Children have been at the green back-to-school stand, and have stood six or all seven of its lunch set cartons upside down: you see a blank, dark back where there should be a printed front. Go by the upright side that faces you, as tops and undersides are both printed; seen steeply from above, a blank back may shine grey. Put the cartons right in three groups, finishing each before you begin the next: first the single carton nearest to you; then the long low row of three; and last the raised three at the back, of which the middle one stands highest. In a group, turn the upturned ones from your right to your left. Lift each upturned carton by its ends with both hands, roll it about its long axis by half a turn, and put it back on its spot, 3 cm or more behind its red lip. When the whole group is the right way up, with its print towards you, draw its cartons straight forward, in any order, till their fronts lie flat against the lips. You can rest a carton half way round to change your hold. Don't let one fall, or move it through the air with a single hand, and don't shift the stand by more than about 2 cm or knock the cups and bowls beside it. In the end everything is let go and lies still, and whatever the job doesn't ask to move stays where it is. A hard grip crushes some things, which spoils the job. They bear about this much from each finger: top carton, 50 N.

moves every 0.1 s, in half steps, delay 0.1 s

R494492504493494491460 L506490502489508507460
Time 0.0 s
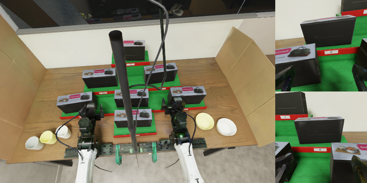C557 R548696365491508599600504508093 L424701357490514598599511509093

R488484509483486483460 L513478505476516513460
R480472508481476474460 L522464504472526518460
R470452506487468472460 L528442504482536521460
R460454499494458470460 L536448500489542524460
R458462492496454469478 L543456498491548526478
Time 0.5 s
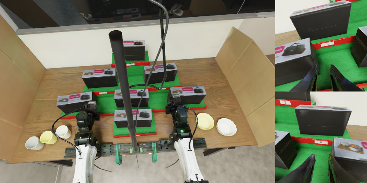C557 R547698366483528595598494519003 L427701357500535594598519493003

R457464485501450468500 L547460493497552527500
R454464481505446468500 L545462493501554528500
R452466479509444467500 L546464489503556527500
R454468475511444468500 L547464487505558527500
R454468473515442469500 L548464485510558527500
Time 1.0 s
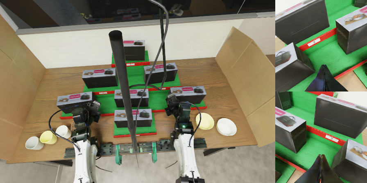C557 R541699362464540584586479547000 L434701354521546586588529463000

R457468472517442470500 L548464485512558526500
R457470472518442472500 L546464484514558526500
R458470470520442473500 L543466486515558524500
R459470471522442474500 L543466486517558523500
R461470471524442474500 L541468485519558524500
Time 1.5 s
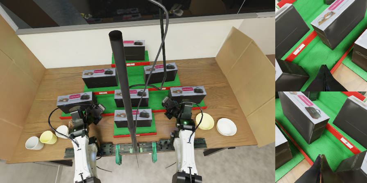C557 R535700356447547571565469569000 L441702350540551576570537438000

R461470471523442476500 L542466483520558522500
R459470471524440479500 L541466485521558520500
R462472474526440480500 L539468486521558520500
R464474475528440480500 L539470486521558518500
R468476476528444482500 L536472487522556516500
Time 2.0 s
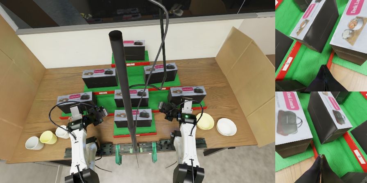C557 R529702349432555549531461587000 L448702344559557558539543419000

R473476480526450486500 L531474490523550514500
R478476484523456489500 L525474494521542512500
R484476492522468493500 L518474498519532507500
R485476495521472495500 L515474499518528504500
R486478493516472497500 L517476500516528503500
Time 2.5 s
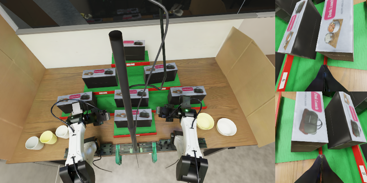C557 R526703344427558536507454589000 L451703341567559545517547413000

R484480492514470496500 L517476500516528503500
R484480492514470496500 L518476498514530503500
R485478495515474499500 L515474499514524503500
R489476500515482501500 L513472507515518501500
R492476506512488502500 L510472508513512498500
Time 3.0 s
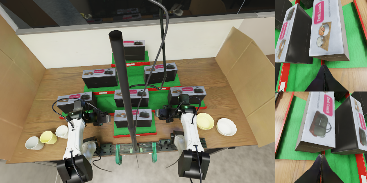C557 R524704342425560527493453588000 L453704339570561537504549413000

R492474506511492504500 L507474509511508498500
R492474506509494503500 L506474506510506497500
R492474506507496505500 L506474506508506496500
R492478504505496504500 L506480506508504496500
R495486502 L505488504
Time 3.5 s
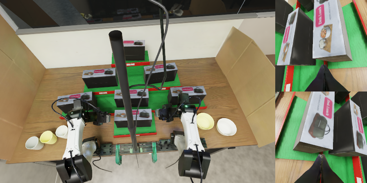C557 R524702343424559526490450586000 L454702340571560538501552415000

R497494501 L504494501
L502496501
hold
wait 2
R501524498498502499500 L499524497496498501500
R500548494494504498500 L499548496493496502500
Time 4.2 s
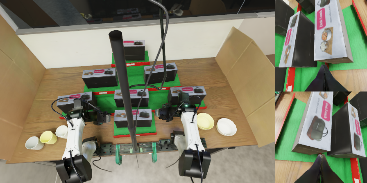C557 R523701343423558526490449585000 L454700340572558538501554416000

R499572491492506497500 L501572492489494502500
R498590487486508497500 L503592484481492500500
R500594487482510496500 L502596484480490502500
R501594485480510495500 L500596481478490501500
R501594485480510495500 L500596481478490501500
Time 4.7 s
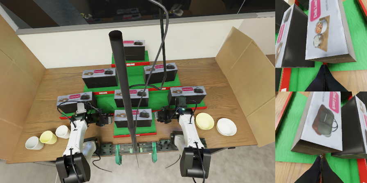C557 R522713344423558527490448585000 L455712342571558539501555417000

R502594484482512496500 L500594481480490502500
R502588482480512495500 L501586479478490501500
R505578480480510495500 L499578478478490501500
R490536475484502509500 L516538472483498488500
R475498468488492523500 L532504463488508474500
